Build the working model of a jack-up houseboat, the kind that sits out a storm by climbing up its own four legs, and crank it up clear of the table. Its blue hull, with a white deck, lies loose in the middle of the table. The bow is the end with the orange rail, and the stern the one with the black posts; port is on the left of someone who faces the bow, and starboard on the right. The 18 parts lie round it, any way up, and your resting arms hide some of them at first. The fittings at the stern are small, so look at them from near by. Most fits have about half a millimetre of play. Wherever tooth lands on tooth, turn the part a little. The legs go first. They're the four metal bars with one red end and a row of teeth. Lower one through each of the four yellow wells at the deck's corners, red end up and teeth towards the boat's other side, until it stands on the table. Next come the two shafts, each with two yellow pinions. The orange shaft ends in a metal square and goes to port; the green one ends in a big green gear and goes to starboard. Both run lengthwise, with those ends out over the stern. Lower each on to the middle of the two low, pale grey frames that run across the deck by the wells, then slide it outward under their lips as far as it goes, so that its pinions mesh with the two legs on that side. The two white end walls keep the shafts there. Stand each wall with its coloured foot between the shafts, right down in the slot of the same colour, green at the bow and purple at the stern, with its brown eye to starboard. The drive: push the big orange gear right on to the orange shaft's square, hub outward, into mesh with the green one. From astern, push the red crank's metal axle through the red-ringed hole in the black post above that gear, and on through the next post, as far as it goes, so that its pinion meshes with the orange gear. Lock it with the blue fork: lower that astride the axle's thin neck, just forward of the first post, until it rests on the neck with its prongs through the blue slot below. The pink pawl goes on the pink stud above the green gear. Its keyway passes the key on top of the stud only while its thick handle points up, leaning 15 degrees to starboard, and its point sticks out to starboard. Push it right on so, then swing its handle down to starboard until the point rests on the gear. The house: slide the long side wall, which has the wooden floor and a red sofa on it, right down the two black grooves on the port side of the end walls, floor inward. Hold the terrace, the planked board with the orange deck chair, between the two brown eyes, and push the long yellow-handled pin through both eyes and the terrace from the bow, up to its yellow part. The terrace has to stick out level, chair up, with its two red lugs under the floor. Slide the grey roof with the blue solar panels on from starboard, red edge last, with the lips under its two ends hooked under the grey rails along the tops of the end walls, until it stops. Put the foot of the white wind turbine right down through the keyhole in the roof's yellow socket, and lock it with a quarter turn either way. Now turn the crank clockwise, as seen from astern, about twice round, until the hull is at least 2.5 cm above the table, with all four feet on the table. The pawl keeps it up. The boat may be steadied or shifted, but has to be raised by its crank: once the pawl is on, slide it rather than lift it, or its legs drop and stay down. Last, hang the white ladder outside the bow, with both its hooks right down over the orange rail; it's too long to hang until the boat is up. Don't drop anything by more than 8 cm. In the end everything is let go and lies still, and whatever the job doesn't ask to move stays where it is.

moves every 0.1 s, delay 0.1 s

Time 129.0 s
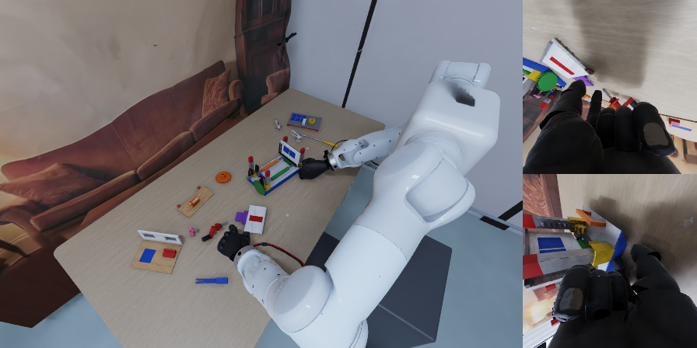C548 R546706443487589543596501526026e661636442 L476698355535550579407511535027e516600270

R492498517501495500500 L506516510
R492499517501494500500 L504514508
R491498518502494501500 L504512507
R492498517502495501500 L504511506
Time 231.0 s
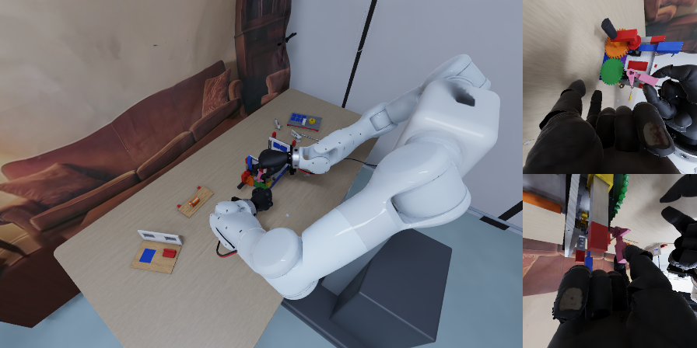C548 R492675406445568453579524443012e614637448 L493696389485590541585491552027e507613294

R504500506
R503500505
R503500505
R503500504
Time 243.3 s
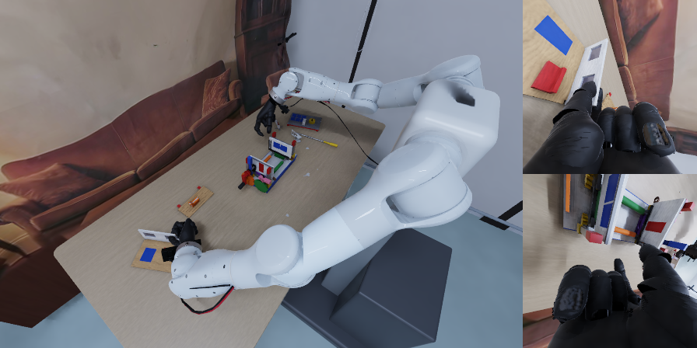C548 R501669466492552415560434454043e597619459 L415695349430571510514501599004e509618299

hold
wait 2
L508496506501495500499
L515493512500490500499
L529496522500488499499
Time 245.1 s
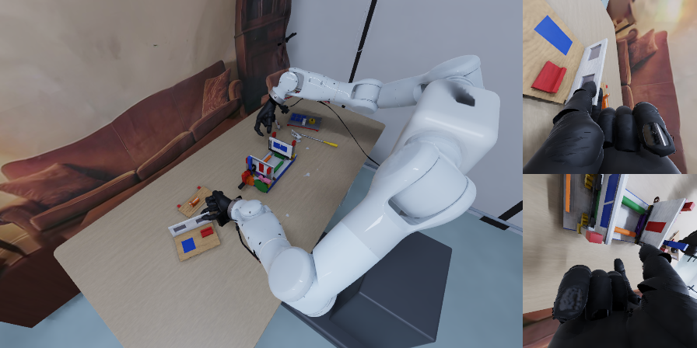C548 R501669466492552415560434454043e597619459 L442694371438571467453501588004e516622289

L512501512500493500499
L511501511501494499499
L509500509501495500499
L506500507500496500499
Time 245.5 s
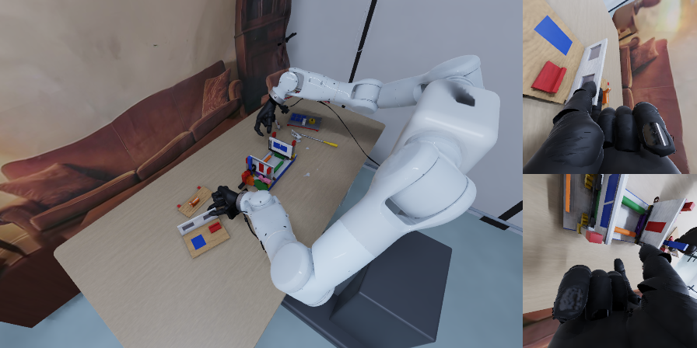C548 R501669466492552415560434454043e597619459 L446694374441571461445500583004e517626294

L506501506
L504501504500497500500
L504502504500496500500e506509507
L506503507e507510508
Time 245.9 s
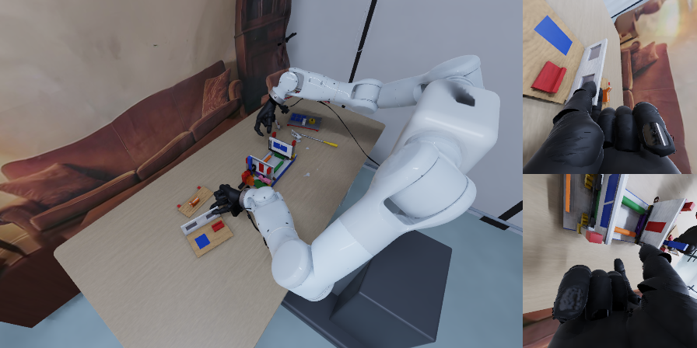C548 R501669466492552415560434454043e597619459 L448695376443571458441501581004e518628297

L504503503501498500500
L501502500500499500523
L500500500500500500523
L500500500500500500513
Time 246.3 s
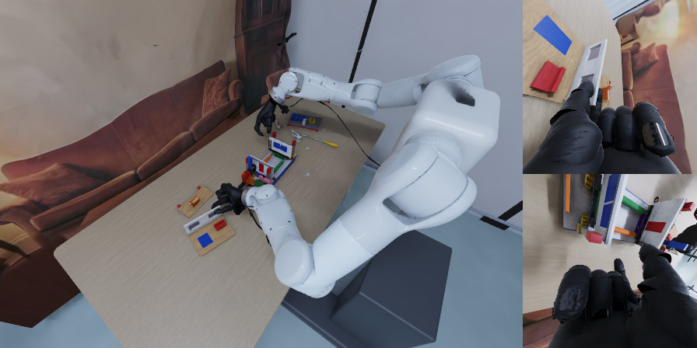C548 R501669466492552415560434454043e597619459 L449695377444571458440501580019e520630298

hold
hold
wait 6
L498499499505500493500
L496499498510500486500
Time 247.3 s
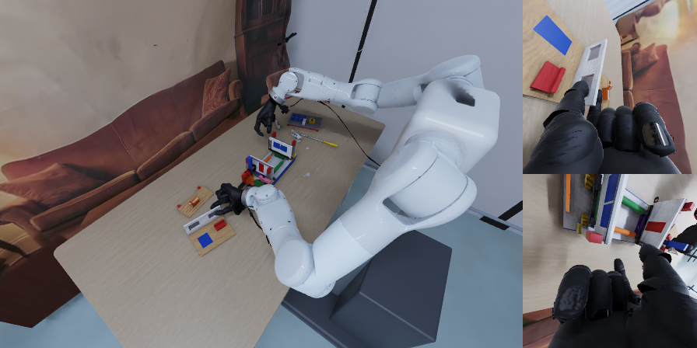C548 R501669466492552415560434454043e597619459 L449696377446573459440501580020e520630297

L492494495512499486500
L493494495512499486500
L494495495511500485500
L493495495511500485500
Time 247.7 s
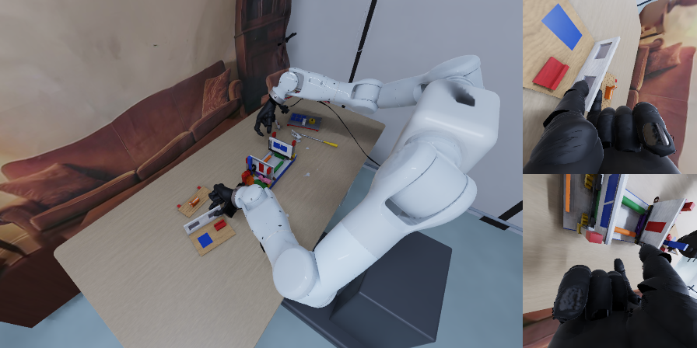C548 R501669466492552415560434454043e597619459 L448695376464589473440501580020e518626291

L492495495511500486500
L492496495511500486500
L492498493511499485500
L492498493511499485500
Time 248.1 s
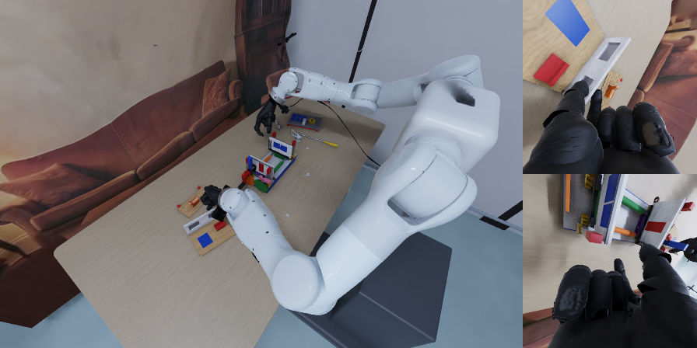C548 R501669466492552415560434454043e597619459 L446694375486598489441501581020e517622287

L492499493511499486500
L492499494511499485500
L491500494511499485500
L489499494512499486500
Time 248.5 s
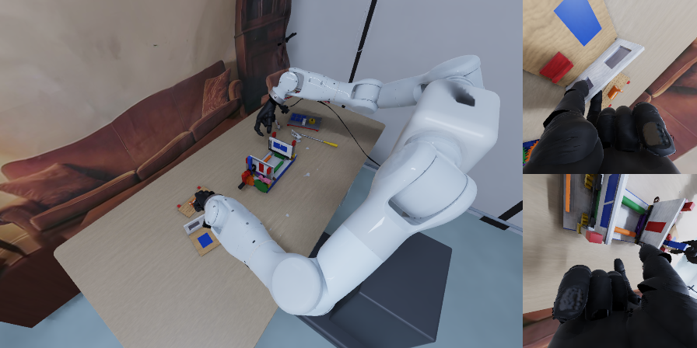C548 R501669466492552415560434454043e597619459 L444694373512599508441501581020e516620287

L491500495511499485500
L492500495511499485500
L491498496512499485500
L491500495511499485500
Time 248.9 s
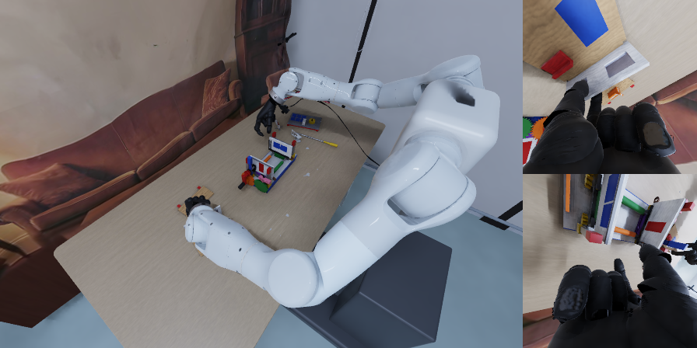C548 R501669466492552415560434454043e597619459 L442694371535591525441500581020e514621291

L492499497506498492487
L494499498502498498487
L499499501
hold
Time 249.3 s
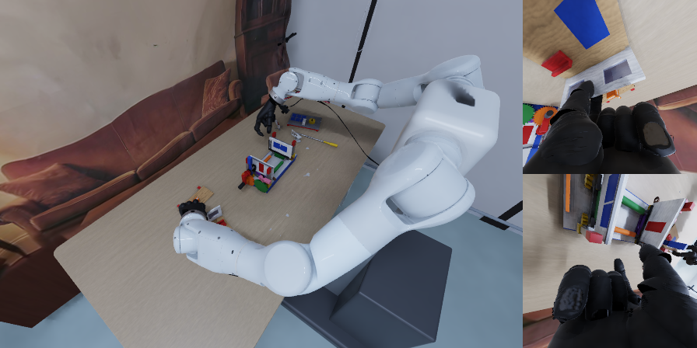C548 R501669466492552415560434454043e597619459 L441695370541586530440500580009e512621295

hold
hold
L499499501500500500492
L499499501500500500492
hold
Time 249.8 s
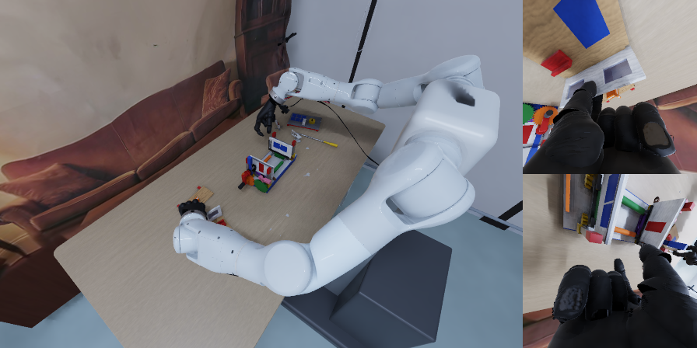C548 R501669466492552415560434454043e597619459 L440694371541586530440500580003e512621295

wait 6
L501485501
L502470503
L500473503
L505477507
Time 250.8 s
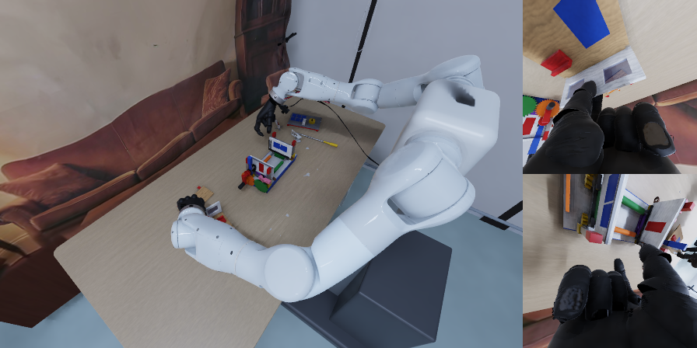C548 R501669466492552415560434454043e597619459 L440686372541586531440500580003e513619291

L510475512500498500500
L511468516
L508479511
L508480511500499501500
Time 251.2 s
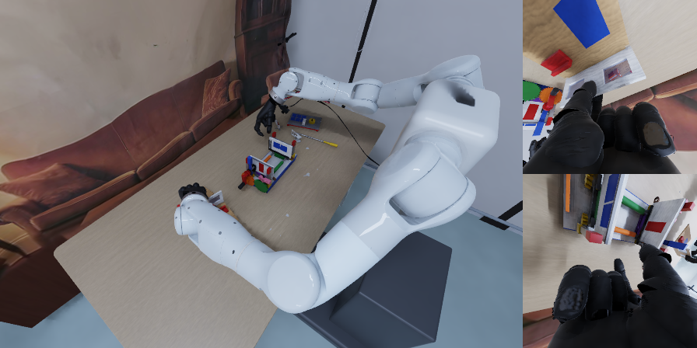C548 R501669466492552415560434454043e597619459 L444677376540586531439500579003e513617287

L510476514
L513469519500499500500
L508479512
L508479515501499501500
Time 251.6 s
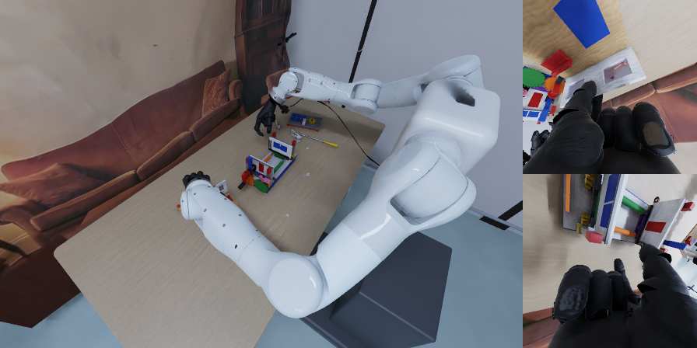C548 R501669466492552415560434454043e597619459 L449667383540586531437501578003e513616285

L511478518500497501500
L516473524
L511481516
L511482518501499500500
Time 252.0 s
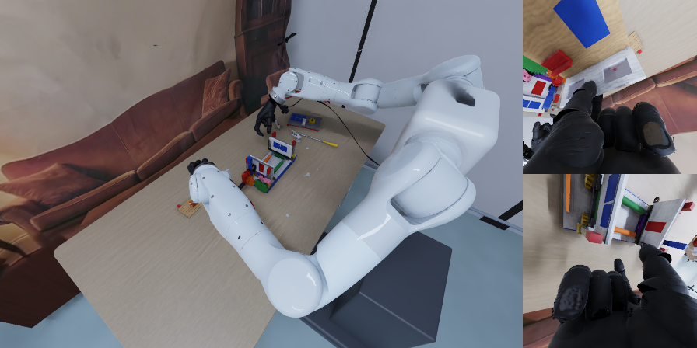C548 R501669466492552415560434454043e597619459 L453660389539586532435501576003e513616286

L513481521500497500500
L518476528502498501500
L512484518
L513487519501499500500
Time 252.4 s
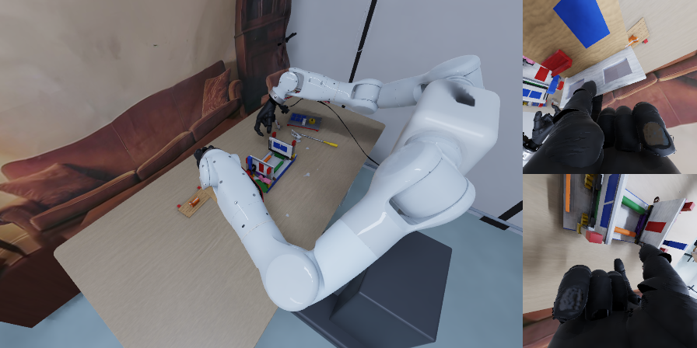C548 R501669466492552415560434454043e597619459 L459652398538586534433500574003e512617290

L515486523500497500500
L520481530500498500500
L513487519
L513489520501499500500
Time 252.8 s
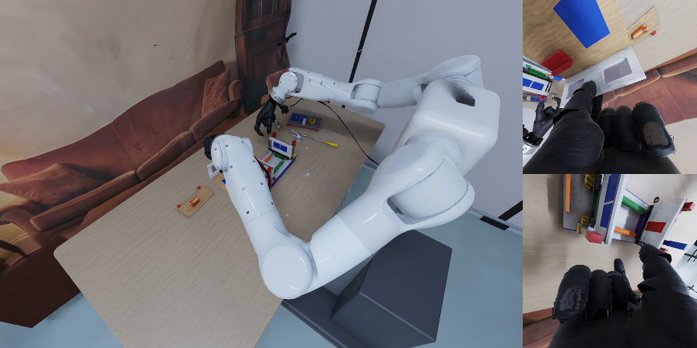C548 R501669466492552415560434454043e597619459 L465646407537586535430501572003e511619296

L516490524500497500500
L523487531501498500500
L515491520
L514494520500499500500
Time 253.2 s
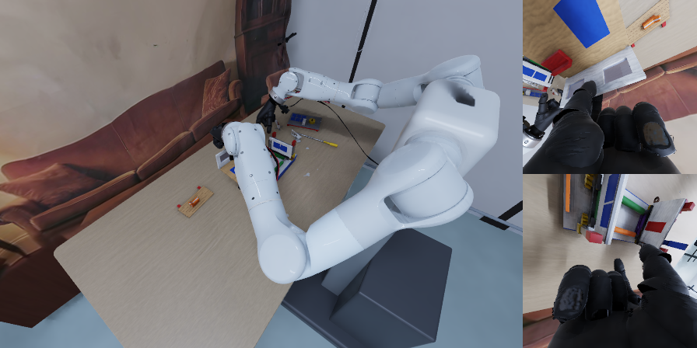C548 R501669466492552415560434454043e597619459 L471643417536586536428501569003e510621304

L516495525500497500500
L522494532501498500500
L515496521
L515499521500498500500
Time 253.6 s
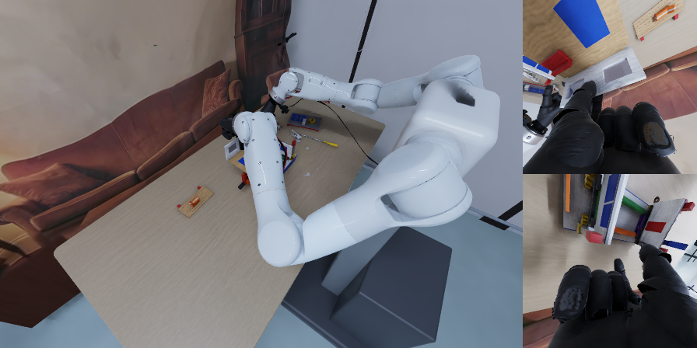C548 R501669466492552415560434454043e597619459 L478641427535586537426501567003e510623313

L516502525500496500500
L523503531
L514502520500499500500
L513506519500498500500e507507520
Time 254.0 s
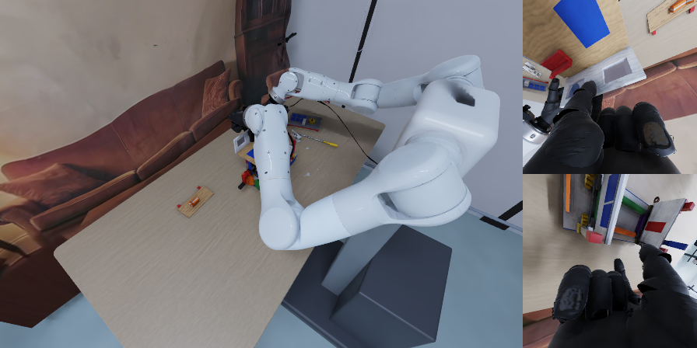C548 R501669466492552415560434454043e597619459 L484642435534586539423501564003e511625321

L515511524500497500500
L522516528500498499500
L513512517
L511513516500498500500
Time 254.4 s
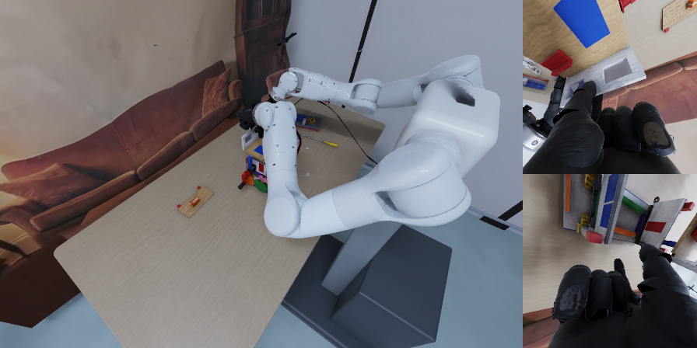C548 R501669466492552415560434454043e598619459 L490646445533586540421502561003e514627329

L510517517500497500500
L514520517
R498498497 L513518514499499499500
R496496496 L515516511
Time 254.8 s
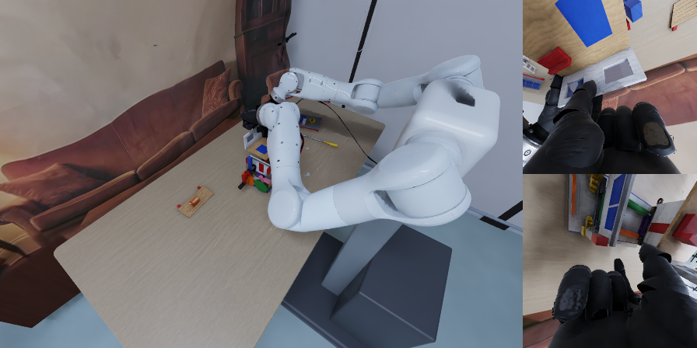C548 R502671468492552415558433453043e598619459 L491651451529586542418500557003e516628334

R494494495 L517517508
R492493493 L517518505499503498500
R492492493499499503500 L517519504499503498500
R491491493499499503500 L518518504499503498500
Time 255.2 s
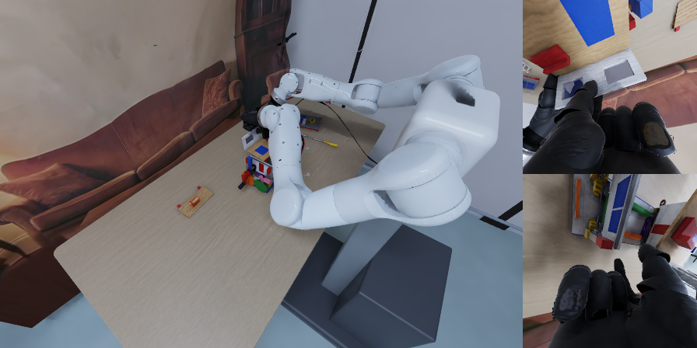C548 R503672469493553415557432453041e598619459 L490654453527586543417499556001e518629336

R491490493499499503500 L519517504499503497500
R490489492498499503500 L520517504498503497500
R490489492498498504500 L520518504498503497500
R489488492499498504500 L520516504499504497500
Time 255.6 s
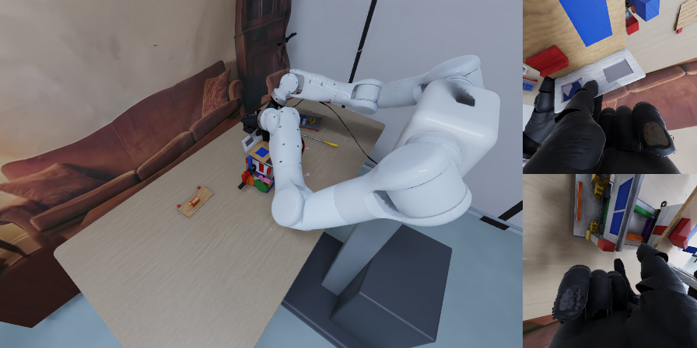C548 R504673469493553415556432453040e598619459 L490657453527586543416499555001e519630336

R488487491499499504500 L519513503499504498500
R488487491499499504500 L519510503498504498500
R488487492499499505505 L520509503498504497500
R488488492499499504505 L520508504499504497500
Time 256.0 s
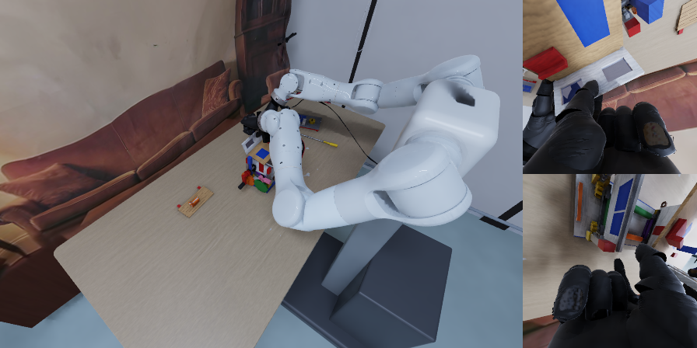C548 R504673469493553415556432453038e598619459 L490659453527586543416499555000e519630336

R488488492499499504505 L520508504499504497500
R488488492499499504505 L520508504499504497500
R488489492499499504505 L520508504499504497500
R488489492499498504505 L520508504499504497500
R488489492499498504505 L520508504499504497500
R488489491498499504505 L520508504499504497500
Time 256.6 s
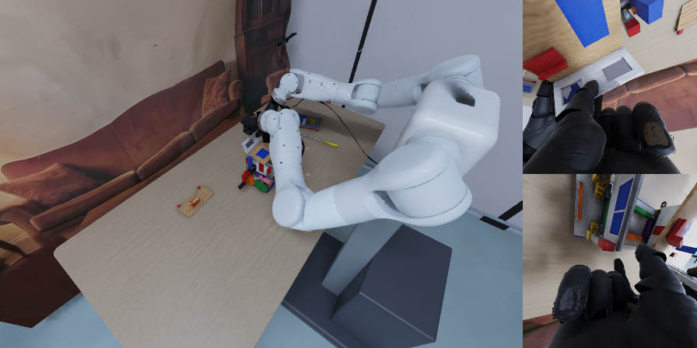C548 R504673469494553415556432453038e598619459 L490659453527586543416499555000e519630336

R489489491498499504505 L520508504499504497500
R489489491499499504505 L520508504499504497500
R488489491499499504505 L520508504499504497500
R500500500500500500505 L500500500500500500500
R500500500500500500505
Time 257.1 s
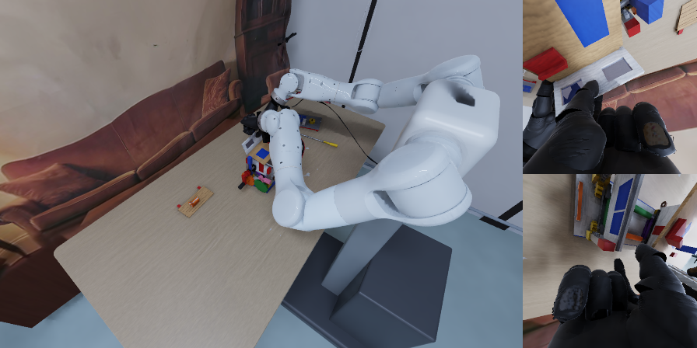C548 R504673469493553415556432453038e598619459 L490659453527586543416499555000e519630336

R498498499500500501505 L503501500
R498498499 L504502501
R498498499 L504502501
R500498501 L504502501
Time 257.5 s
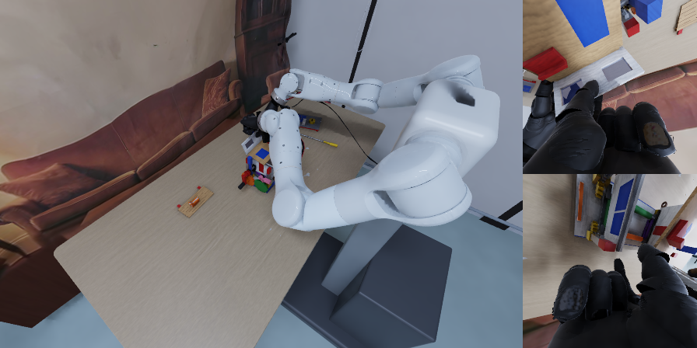C548 R504673469493553415556432453041e598619459 L490659453527586543416499555000e519630336

R501497504 L504502501
R503497507 L503501500
R505497509 L502501500
R508496514
R509496516
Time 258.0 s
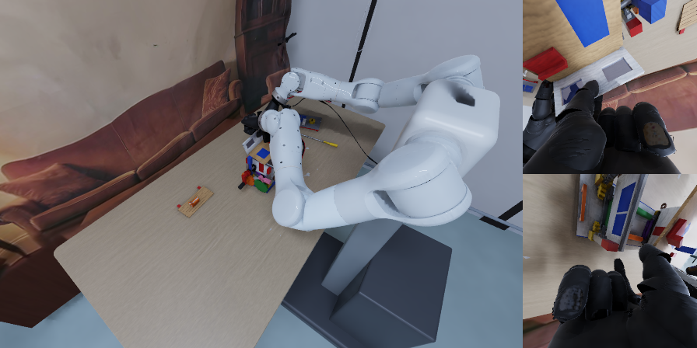C548 R505672471493552415557432454043e599618460 L491659453527586543417499555000e519630336

R510498515 L498500499
R507500510 L498500499
R506500509 L498500499
R506500508
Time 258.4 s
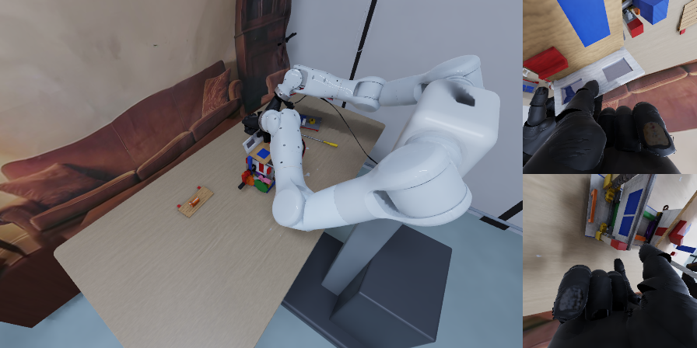C548 R508671475493553415557433453043e601618462 L491659453528586543417499556000e519630336

R507500510
R507500509
R506499509
R506499509
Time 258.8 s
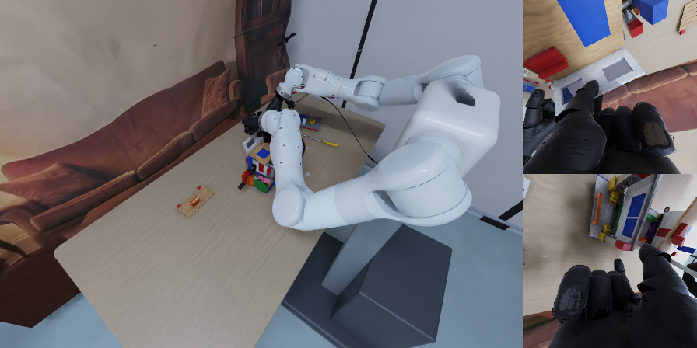C548 R510670478493553415557432453043e602617462 L491659453528586543417499555000e519630336

R505500507
R504501505
R502501503
R502501503
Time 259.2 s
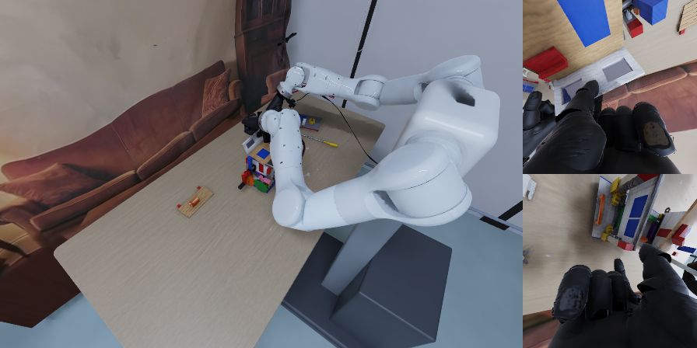C548 R511670479493553415557432453043e602617463 L491659453528586543417499555000e519630336

R502500502
R501500502
hold
hold
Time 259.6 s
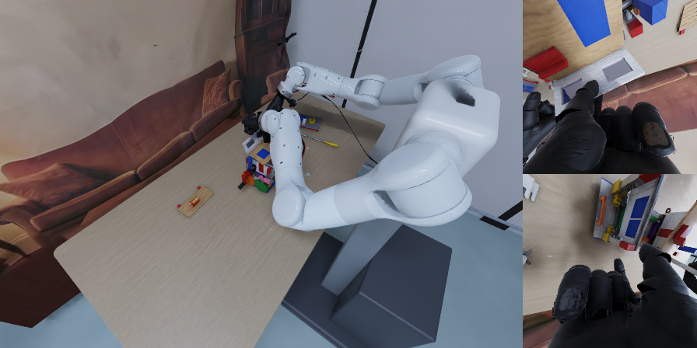C548 R511670480493553415557432453043e602617463 L491659453528586543417499555000e519630336

hold
hold
L503501502499496504500
L507502503497493507500
L515503506497495507500
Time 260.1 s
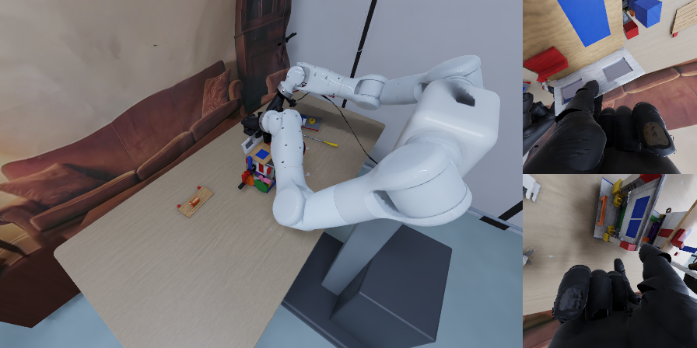C548 R511670480493553415557432453043e602617463 L491660453520588542413496550000e520630338

L511502506497495507500
L508502504497495505500
L508500505498496505500
L507500505498495506500
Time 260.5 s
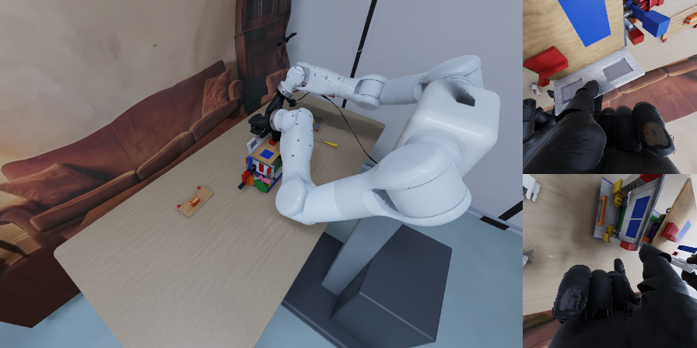C548 R511670480493553415557432453043e602617463 L494661454511591540411491544000e522630343

L508501505498495506500
L506500504499498503500
L503500502e505503502
Le504504500
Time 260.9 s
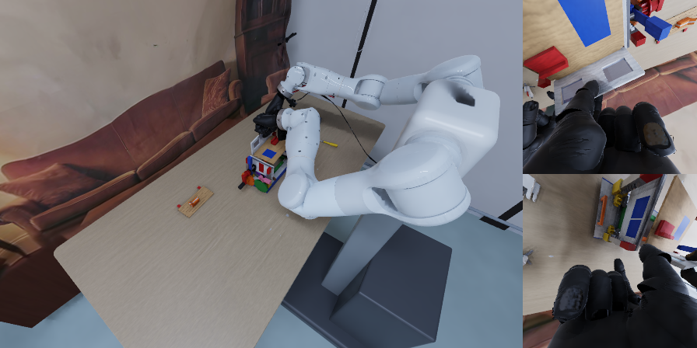C548 R511670480493553415557432453043e602617463 L496661455503592538409487539000e524629347

hold
hold
hold
hold
hold
